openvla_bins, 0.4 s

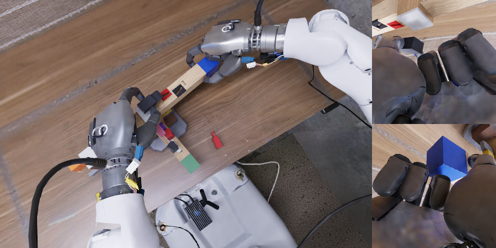R 39 -132 620, -41 49 77, 63 76 -15, 34, tips -24 -142 236, -20 -181 236, -4 -138 138, 19 -142 130, 33 -145 124. L -84 -44 524, 32 -30 90, -74 -67 4, 20, tips -46 152 227, -45 180 228, -18 138 131, 4 142 127, 22 144 123. Camera 768, 0 -21 -98

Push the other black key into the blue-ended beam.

128 128 128 128 128 128 0 128 128 128 128 128 128 128 128 128 128 128 128 128 128 128 141 118 126 118 64 195 0 128 128 128 128 128 128 128 128 128 128 128 128 128 128 128
